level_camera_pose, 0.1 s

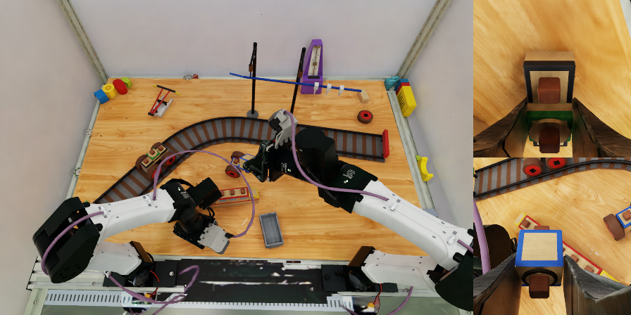R 20 690 399, -78 33 54, 63 40 66, 31. L -153 934 302, 14 99 -8, -50 0 -87, 31. Camera 953, -2 86 51, 100 2 0
R505673350422533554563540566031 L462733325514599492450500413031

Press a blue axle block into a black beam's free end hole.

R505673350422533554563540566019 L463727326517598493449502414019
